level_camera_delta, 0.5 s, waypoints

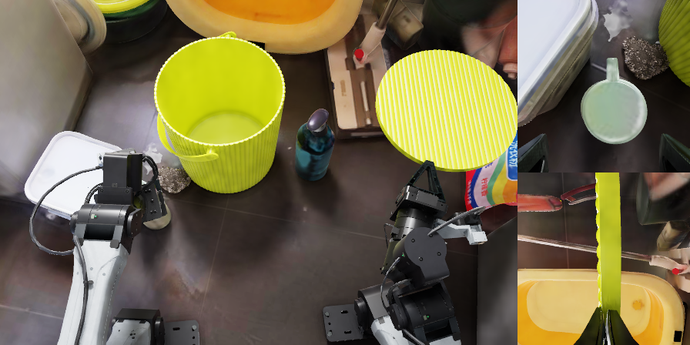R 285 711 330, 35 -2 94, 2 100 1, 5. L -238 848 328, -15 86 49, 96 1 27, 70. Camera 1032, 0 91 41, 100 0 0

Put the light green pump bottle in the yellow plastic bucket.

R500500500500500500495 L501521522504503499501
